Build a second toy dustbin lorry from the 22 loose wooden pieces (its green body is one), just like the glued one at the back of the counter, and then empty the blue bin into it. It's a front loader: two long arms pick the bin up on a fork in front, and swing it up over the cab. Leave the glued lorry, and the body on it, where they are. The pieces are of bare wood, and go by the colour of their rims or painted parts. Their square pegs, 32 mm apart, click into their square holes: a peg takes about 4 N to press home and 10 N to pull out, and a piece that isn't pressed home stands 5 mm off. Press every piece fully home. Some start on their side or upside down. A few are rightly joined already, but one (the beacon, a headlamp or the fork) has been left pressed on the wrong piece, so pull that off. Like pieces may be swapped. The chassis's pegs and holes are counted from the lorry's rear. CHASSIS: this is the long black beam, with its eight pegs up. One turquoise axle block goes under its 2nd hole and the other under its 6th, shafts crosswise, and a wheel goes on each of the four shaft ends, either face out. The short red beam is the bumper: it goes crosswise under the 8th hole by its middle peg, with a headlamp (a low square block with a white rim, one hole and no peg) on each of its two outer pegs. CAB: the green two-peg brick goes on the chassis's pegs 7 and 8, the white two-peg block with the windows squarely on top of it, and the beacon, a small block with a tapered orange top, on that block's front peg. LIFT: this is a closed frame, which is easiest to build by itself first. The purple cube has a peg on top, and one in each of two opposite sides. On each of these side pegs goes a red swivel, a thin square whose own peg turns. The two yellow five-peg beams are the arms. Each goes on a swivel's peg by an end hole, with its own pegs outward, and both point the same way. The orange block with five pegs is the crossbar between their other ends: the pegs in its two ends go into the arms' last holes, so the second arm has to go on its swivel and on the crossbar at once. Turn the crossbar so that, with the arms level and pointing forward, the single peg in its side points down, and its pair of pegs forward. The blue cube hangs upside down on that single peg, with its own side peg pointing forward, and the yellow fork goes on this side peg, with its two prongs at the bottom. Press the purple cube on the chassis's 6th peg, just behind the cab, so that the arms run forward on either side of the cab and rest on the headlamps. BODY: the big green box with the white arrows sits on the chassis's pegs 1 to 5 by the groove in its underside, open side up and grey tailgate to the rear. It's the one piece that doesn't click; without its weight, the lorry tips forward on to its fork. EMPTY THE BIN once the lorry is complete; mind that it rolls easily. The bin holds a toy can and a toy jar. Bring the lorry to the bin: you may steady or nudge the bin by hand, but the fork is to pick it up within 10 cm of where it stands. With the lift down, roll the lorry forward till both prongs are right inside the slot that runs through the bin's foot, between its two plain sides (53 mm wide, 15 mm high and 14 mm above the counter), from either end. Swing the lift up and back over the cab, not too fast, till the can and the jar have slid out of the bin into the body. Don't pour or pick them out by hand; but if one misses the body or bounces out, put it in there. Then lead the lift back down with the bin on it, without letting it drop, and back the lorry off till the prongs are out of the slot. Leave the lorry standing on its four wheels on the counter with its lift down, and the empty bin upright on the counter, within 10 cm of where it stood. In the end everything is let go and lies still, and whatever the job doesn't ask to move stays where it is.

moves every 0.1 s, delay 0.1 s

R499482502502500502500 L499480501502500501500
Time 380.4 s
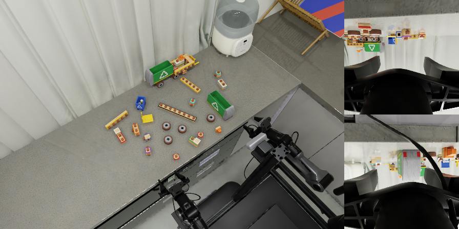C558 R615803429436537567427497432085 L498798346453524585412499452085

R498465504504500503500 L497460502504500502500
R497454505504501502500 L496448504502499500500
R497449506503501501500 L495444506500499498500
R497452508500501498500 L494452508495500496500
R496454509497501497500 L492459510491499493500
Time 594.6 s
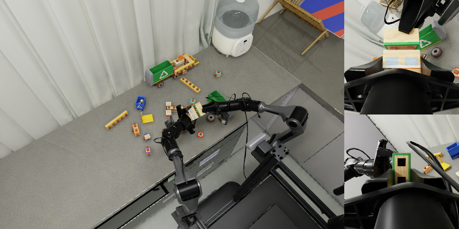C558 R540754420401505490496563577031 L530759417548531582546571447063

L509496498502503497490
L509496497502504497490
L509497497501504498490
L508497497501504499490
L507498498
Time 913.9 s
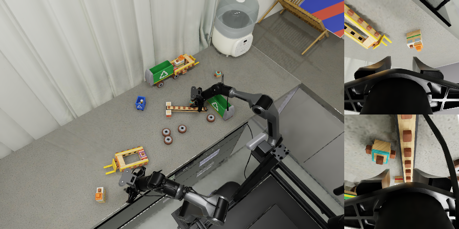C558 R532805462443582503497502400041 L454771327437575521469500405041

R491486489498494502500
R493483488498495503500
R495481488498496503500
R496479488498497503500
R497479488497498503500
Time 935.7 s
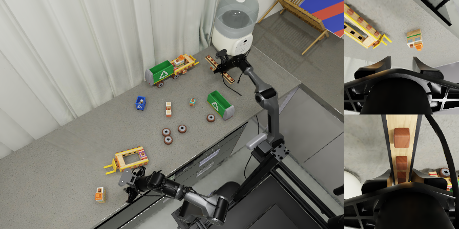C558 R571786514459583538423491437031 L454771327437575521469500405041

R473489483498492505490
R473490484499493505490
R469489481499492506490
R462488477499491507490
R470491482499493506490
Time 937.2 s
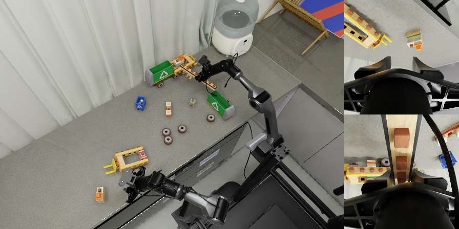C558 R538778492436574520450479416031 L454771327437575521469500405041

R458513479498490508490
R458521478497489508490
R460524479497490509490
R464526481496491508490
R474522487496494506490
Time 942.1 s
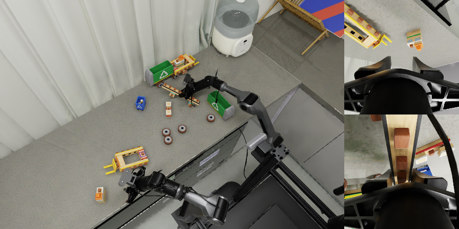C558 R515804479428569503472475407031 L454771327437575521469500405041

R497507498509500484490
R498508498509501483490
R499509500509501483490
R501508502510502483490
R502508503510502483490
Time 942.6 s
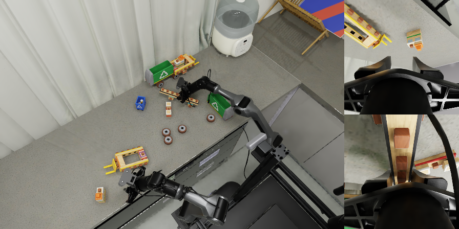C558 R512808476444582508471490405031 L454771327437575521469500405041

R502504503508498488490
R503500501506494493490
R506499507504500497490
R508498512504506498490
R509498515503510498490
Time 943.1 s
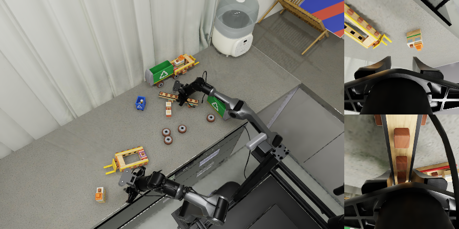C558 R512810475451586510473496404031 L454771327437575521469500405041

R510498516503512498490
R510498515504510498490
R507499509504503498490
R505499504504496498490
R505501504504495498490
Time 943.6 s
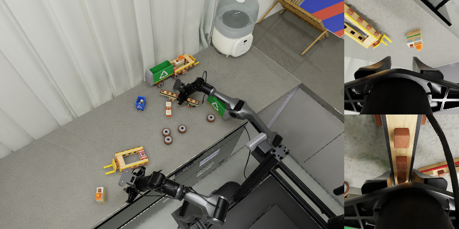C558 R513810477451586514466496406031 L454771327437575521469500405041

R505502506504497498490
R506502508504500498490
R506502509503501498490
R506502509503501498490
R506502509503501498490
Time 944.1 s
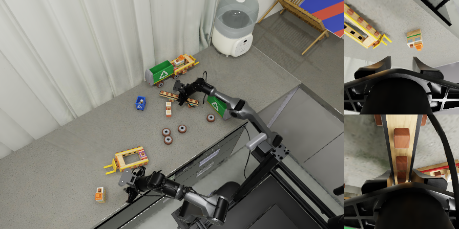C558 R513810476451586513469497405031 L454771327437575521469500405041

R506502509503501498490
R506502508503501498490
R505501508503501498490
R505501507
R504500505
R502501504
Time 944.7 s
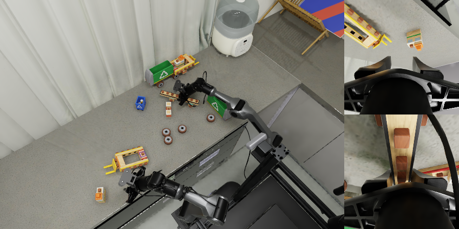C558 R514810477452586515469499405031 L454771327437575521469500405041

R502500502
hold
hold
hold
R502511497498498498490
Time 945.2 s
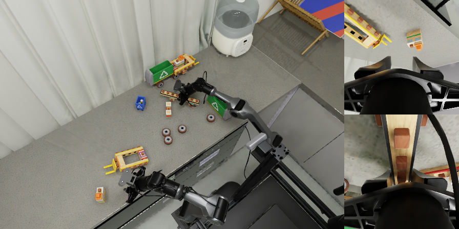C558 R514810478452587515469500405031 L454771327437575521469500405041

R503521494496496496490
R504527491495494494490
R505532488494494493490
R505531490496498493490
R505530491498502492490
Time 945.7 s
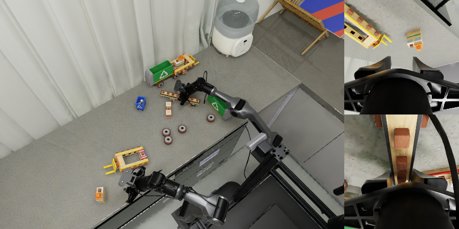C558 R514811478452587514472500404031 L454771327437575521469500405041

R506528493495505495490
R507527495492507498490
R507529497491506496490
R507531498490506492490
R506530494493502492490
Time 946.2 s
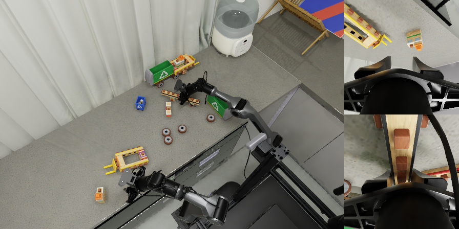C558 R514811479452586515467498406031 L454771327437575521469500405041

R506530490495500492490
R506530488496497492490
R506530487496495492490
R504518490497496495490
R501507493498498497490
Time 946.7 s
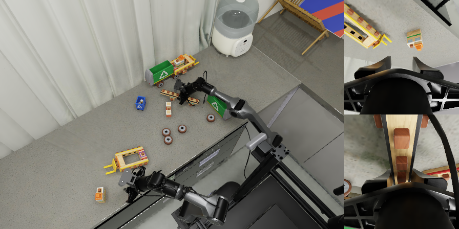C558 R514811480452586516468500405031 L454771327437575521469500405041

R500504493499499498490
R499500494500499500490
R499501494
R499501494
R498502494
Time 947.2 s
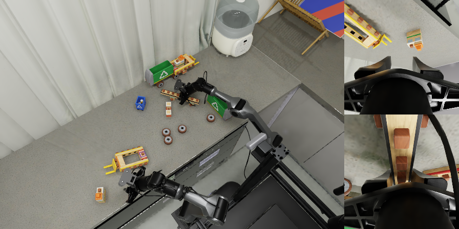C558 R514811480451586516468500405031 L454771327437575521469500405041

R498502494
R498502494
R498502494
R498502494
R498502494
R499501495
R499502495
R499501496
R499501497
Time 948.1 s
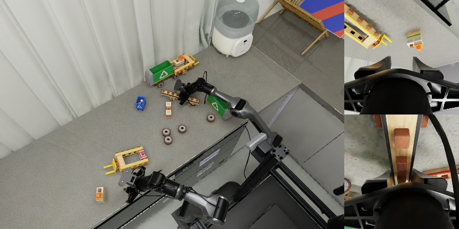C558 R514811479452586516469501405031 L454771327437575521469500405041

R500501498
R500501498
hold
hold
R500494500
R500487500
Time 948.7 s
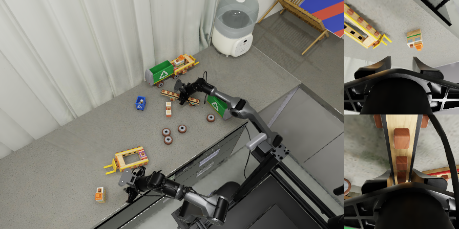C558 R514811479452586516468500405031 L454771327437575521469500405041

R500482500
R499477500
R497479502502500503490
R496480503503501504490
R495482506503501505490
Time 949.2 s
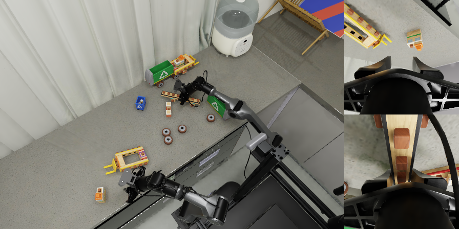C558 R515810477456589512469498405031 L454771327437575521469500405041

R495483506503501505490
R496483506504500505490
R496483507504501505490
R496484506504501505490
R497485505503500504490
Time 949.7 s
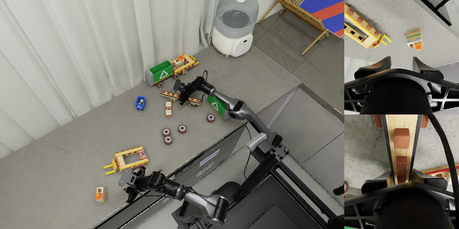C558 R515809477455588513469498405031 L454771327437575521469500405041

R498488504502500503490
R499493503
R500498502
R502502501
R502506500
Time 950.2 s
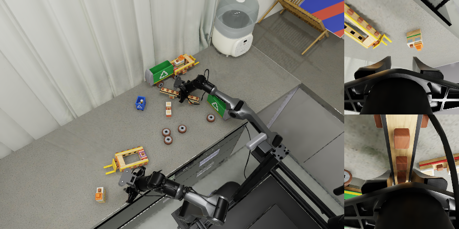C558 R514804478451586516469500405031 L454771327437575521469500405041

R501506499
R501504499
R500503500
hold
hold
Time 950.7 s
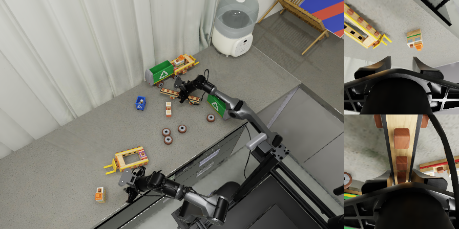C558 R514806478452587515469499405031 L454771327437575521469500405041

hold
hold
hold
hold
hold
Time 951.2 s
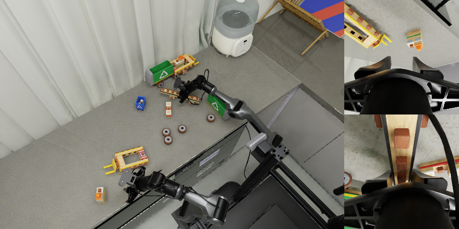C558 R514805478452587515469499405031 L454771327437575521469500405041

hold
R504494496500502500490 L505503513501506505510
R508487491501503501490 L510506527502512510510
R512483486501504502490 L515508537503517511506
R513478483502504503490 L515506539503518511500
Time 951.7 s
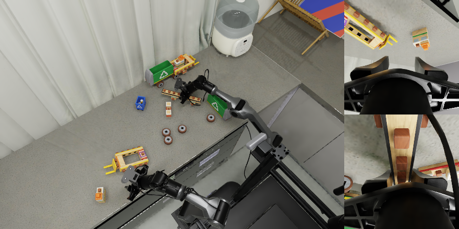C558 R518805476454588515467499406031 L457773334435570529458499409051

R510482484502503503490 L512504532502515508500
R512486482501504502490 L512504533502514507500
R516490479501504501490 L514505535502515506500
R517492478500504501490 L514505534502515506500
R519492476501504501490 L514505536502515506500
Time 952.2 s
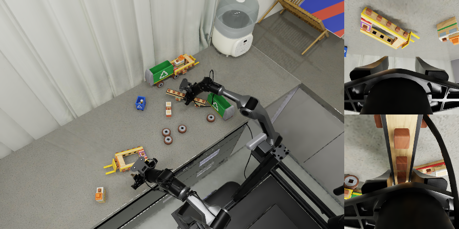C558 R525799469454587518462499408031 L463777348439565545439498421051

R522492474501504501490 L514506538502515505500
R523494472501504501490 L515507540502516504500
R525496471501504501490 L515508541502516504500
R526499471501504500490 L516509541502515503500
R527501470500505500490 L517509542502515503500
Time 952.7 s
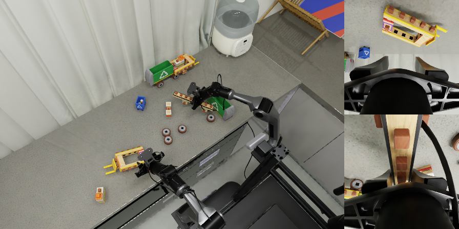C558 R536794457454586521456499410031 L469781364447561559423496436051

R519504478500504500490 L513506531501511503500
R519506478500503499490 L513505532502511503500
R522509476501503499490 L514505535502512503500
R526510472501504498490 L517506540502513502500
R520511479500503498490 L513503531503510502500
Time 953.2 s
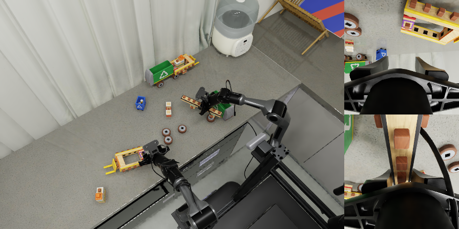C558 R547791447455586524451499413031 L475786378457561567414495449051

R518516480500504498490 L513500532504510503500
R519522479500504498490 L514498537505511503500
R523527477500505497490 L517498542505512503500
R517524483501504497490 L514495534505509502500
R508519492501502497490 L514494534506509502500
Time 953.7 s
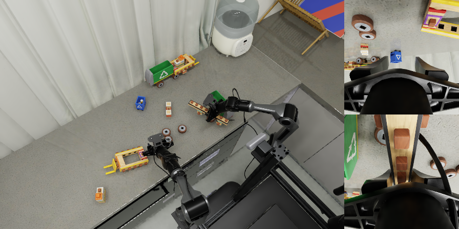C558 R556794437456586527445498417031 L480791391467561572408495462051

R502515498501500497490 L515494537507509502500
R500514501501499497490 L518495542508511502500
R500515501501499496490 L515492533507508502500
R500516501501499496490 L515491533508508502500
R500516501501499496490 L516491536509509502500
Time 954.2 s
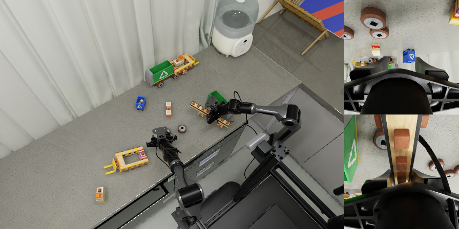C558 R556794436455585528444498417031 L485795404475559577404495472051

R500515501501499496490 L519492542510510501500
R500512500500499496490 L516488533509508501500
R500508500 L516487533510508501500
R500504500 L517486536511508501500
L518486539512509500500
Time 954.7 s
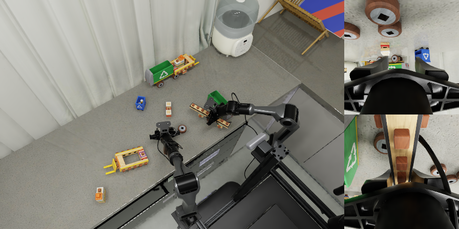C558 R556797437458586528445500417031 L491800418484555582402497483051

L516483533511508501500
L514480528512507500500
L513478524513506500500
L512476521513505500500
L511475519512505500500
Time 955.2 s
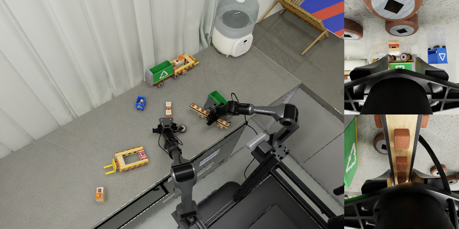C558 R556798437458587528445500417031 L495805429492550586400498491051

L509473516511504500500
L508471514511503499500
L508471513511503499500
L508471513511503500500
L508470512511503500500
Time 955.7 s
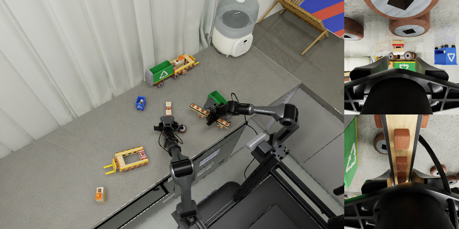C558 R556798437458587528445500416031 L497806433495547588400500495051

L507470511510503500500
L506469508510502500500
L505468506509501500500
L504467505509501500500
L504467504509501500500
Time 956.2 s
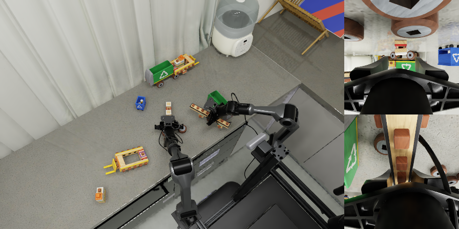C558 R557798437459587528445500417031 L498807435497545589400500497051

L503467504509500500500
L503468504508500500500
L503471503507500500500
L502478503506500500500
L501489501503500500500
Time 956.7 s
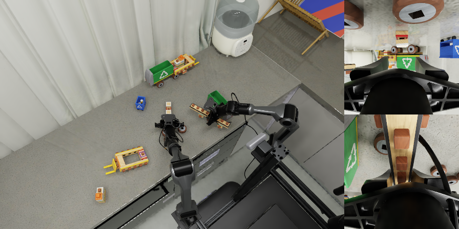C558 R557797437458587528445500417031 L499800436498540592400500497051

L500496500
hold
hold
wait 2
L499504513
L498507527
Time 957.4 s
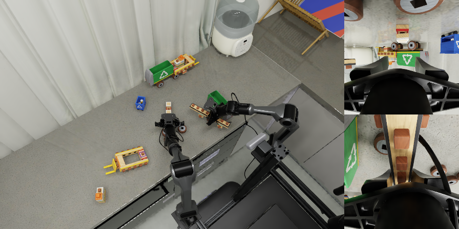C558 R557797437458587528445500417031 L499798439498537593400500498051

L498511536
L498516537
L498520534
L498522532
L499517519
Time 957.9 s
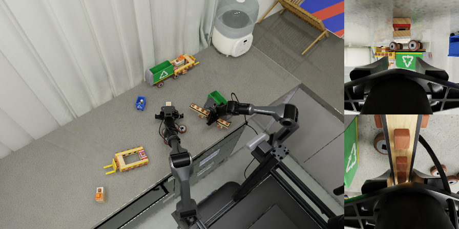C558 R556797437458587528445500417031 L498804454498538593400500497051

L499518513
L499518510
L498517510
L499510506
L500505506
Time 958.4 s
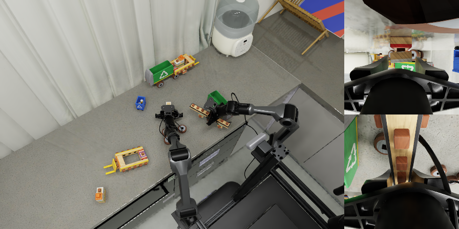C558 R556797437458587528445500417031 L497812457497541591400501497051

L501502506503501501500
L501502507503501501500
L501502506
L500499504
L500498504
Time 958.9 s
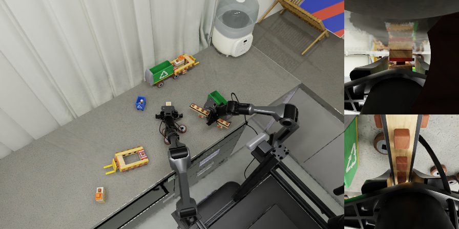C558 R556797437458587528445500417031 L498816459498540591400501497051

L500498505
L500500506
L500498505
L501496503
L501495501
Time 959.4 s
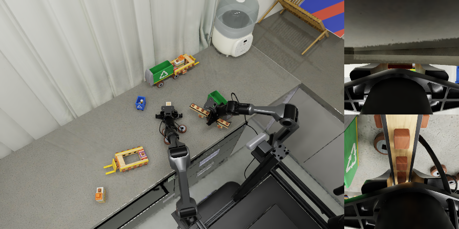C558 R556797437458587528445500417031 L497818460498540592400501497051

L501495501
L501495501
L501495500
L501495500
L500496500
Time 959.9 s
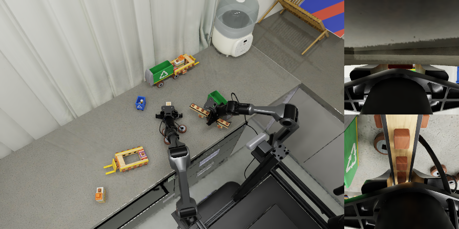C558 R556797437458587528445500417031 L498817461498539592400500497051

L500497500
L500497500
L500498500
L500498500
L500498500
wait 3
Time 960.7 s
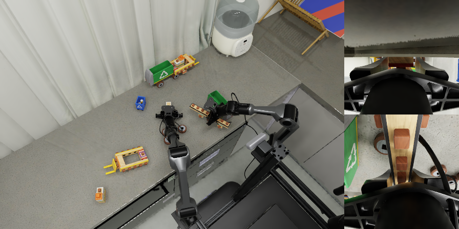C558 R556797437458587528445500417031 L498817461498539592400500498051

hold
hold
L500500500500500500460
L500500500500500500460
L500500500500500500464
L499500500500500500470
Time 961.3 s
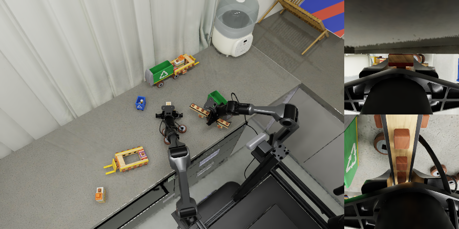C558 R556797437458587528445500417031 L498817461498539592400500498031

L499500500500500500470
L500500500500500500470
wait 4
L500487499
L500474499
L500463492500501500490
L500458486499502500490
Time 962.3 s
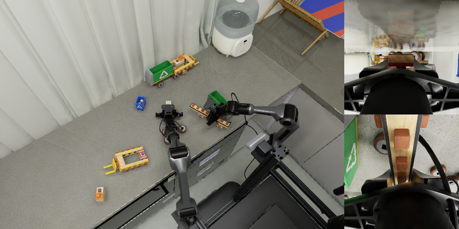C558 R556797437458587528445500417031 L498807460499537593400500499030

L498467474499503500490
L496481464497503500490
L494492458496503501490
L496499471497502500490
L495503470498502500490
